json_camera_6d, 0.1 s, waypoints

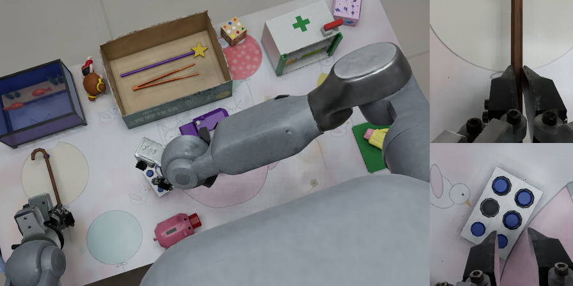R -124 73 1156, -25 13 96, 36 -91 22, 24. L -378 154 1160, -17 -26 95, 94 -33 8, 7. Camera 1221, 0 -22 -97
{"right": {"position": [-0.124, 0.073, 1.156], "rotation": [-0.901, -0.396, -0.177, 0.356, -0.908, 0.219], "gripper": 0.024}, "left": {"position": [-0.378, 0.154, 1.160], "rotation": [-0.291, -0.908, -0.300, 0.941, -0.328, 0.080], "gripper": 0.007}}

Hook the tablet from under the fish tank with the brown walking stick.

{"right": {"position": [-0.124, 0.074, 1.157], "rotation": [-0.901, -0.397, -0.176, 0.359, -0.909, 0.214], "gripper": 0.024}, "left": {"position": [-0.372, 0.130, 1.105], "rotation": [-0.286, -0.906, -0.312, 0.943, -0.324, 0.075], "gripper": 0.000}}
